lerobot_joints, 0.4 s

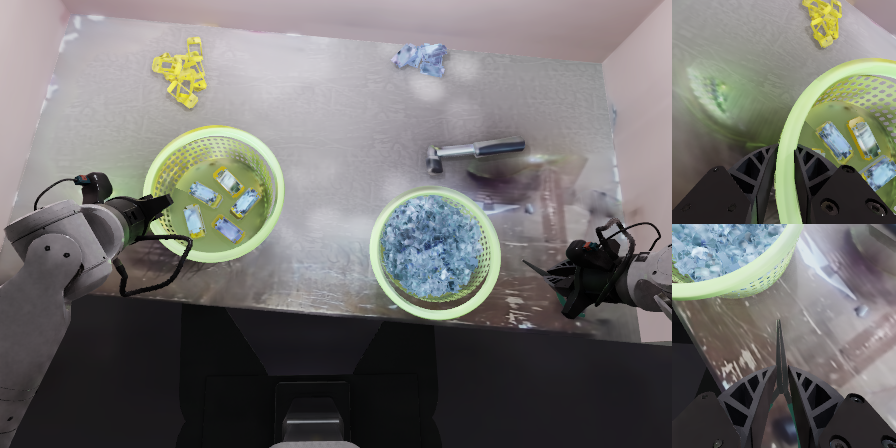R joints -19 4 -23 -99 40 17 34, 282 -416 72, 21 27 -94, 78 -63 -1, 11. L joints 100 -49 -83 -116 -102 38 60, 396 275 99, 48 -6 -88, 36 -90 26, 18. Camera 150 1 869, 27 -5 -96, -1 -100 4
{"right_j1.pos": -18.8, "right_j2.pos": 4.3, "right_j3.pos": -22.8, "right_j4.pos": -99.0, "right_j5.pos": 40.0, "right_j6.pos": 17.2, "right_j7.pos": 33.6, "right_grip.pos": 13, "left_j1.pos": 100.0, "left_j2.pos": -48.7, "left_j3.pos": -83.2, "left_j4.pos": -115.7, "left_j5.pos": -102.3, "left_j6.pos": 37.9, "left_j7.pos": 60.3, "left_grip.pos": 20}

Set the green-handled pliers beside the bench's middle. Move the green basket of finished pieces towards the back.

{"right_j1.pos": -17.7, "right_j2.pos": 5.9, "right_j3.pos": -21.6, "right_j4.pos": -102.9, "right_j5.pos": 41.4, "right_j6.pos": 21.4, "right_j7.pos": 32.4, "right_grip.pos": 0, "left_j1.pos": 96.8, "left_j2.pos": -49.9, "left_j3.pos": -81.0, "left_j4.pos": -114.4, "left_j5.pos": -102.2, "left_j6.pos": 38.2, "left_j7.pos": 61.6, "left_grip.pos": 0}
